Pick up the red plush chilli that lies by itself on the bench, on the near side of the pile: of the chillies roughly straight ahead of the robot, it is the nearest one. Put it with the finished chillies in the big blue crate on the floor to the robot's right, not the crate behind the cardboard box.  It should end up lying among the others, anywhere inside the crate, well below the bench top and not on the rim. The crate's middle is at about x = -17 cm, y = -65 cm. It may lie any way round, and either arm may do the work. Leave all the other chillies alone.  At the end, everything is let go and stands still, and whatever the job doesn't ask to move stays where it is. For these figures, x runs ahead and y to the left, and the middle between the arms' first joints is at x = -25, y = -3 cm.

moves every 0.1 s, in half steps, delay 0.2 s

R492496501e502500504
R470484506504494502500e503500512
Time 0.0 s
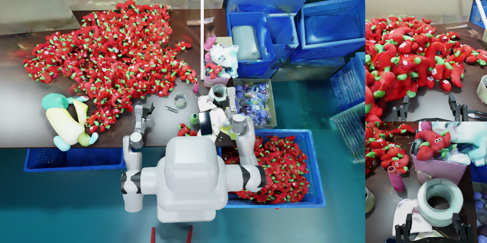C571 R560768378483557581598502519070e592761256 L445774373509527596599503490070e439765231

R435468510508486507500e508498527
R405454510509482509500e511496539
R383444504509478509500e515492553
R366438493509474511500e518488563
R361442481507472511500e520482567
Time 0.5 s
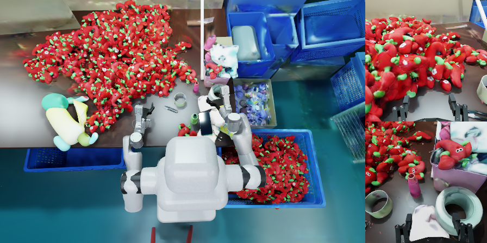C571 R545763379473553581596506528070e594760261 L445774373509527596599503490070e439765231

R360452465504470506500e521478574
R367466449500468502500e523470576
R380484434496470498500e525464576
R401506423490474493500e527458574
R423528415487476487500e525452572
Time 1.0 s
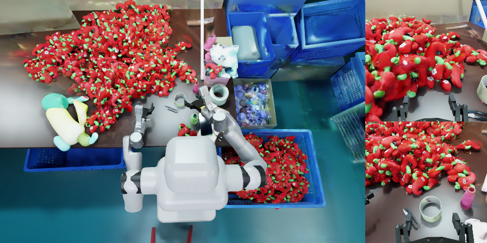C571 R507754367449551569584514553070e599754280 L445774373509527596599503490070e439765231

R454546415485478481500e526450566
R481560417482482475500e524448560
R509568424482488471500e523446554
R529566432484492469500e521448545
R544564441484494469500e517452539
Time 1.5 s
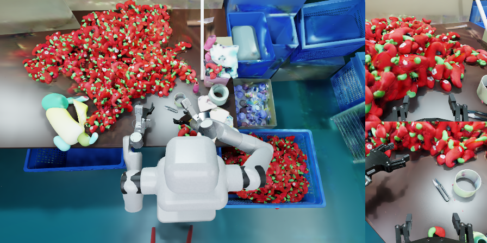C571 R496766346447568551576512563070e604744294 L445774373509527596599503490070e439765231

R549556451486496471500e516456531
R551544463490500473500e512464525
R540530475493500480500e507474518
R523516485497500490500e505484510
R510506497e504492504
